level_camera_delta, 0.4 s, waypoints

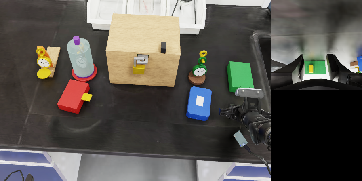R 362 800 475, 8 67 74, -99 -2 12, 38. L -308 647 190, 8 23 97, -98 -14 11, 88. Camera 816, 0 82 57, 100 0 0

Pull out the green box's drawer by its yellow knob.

R509471513507501498499
